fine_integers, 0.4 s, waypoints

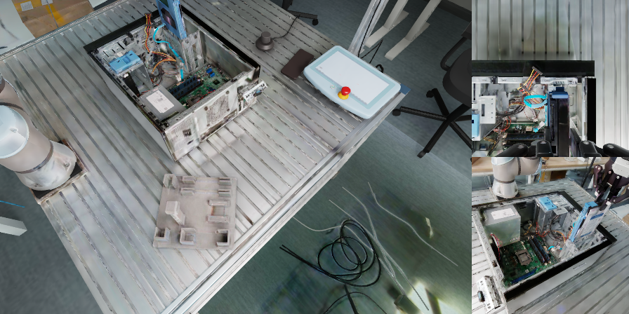R 564 94 304, 0 -1 -100, 100 0 0, 24. Camera 195 -617 728, 31 33 -89, 74 -67 0
56424,9371,30411,22139,22237,-96,2409

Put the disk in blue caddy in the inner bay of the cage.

56425,9375,22674,22130,22238,-86,0
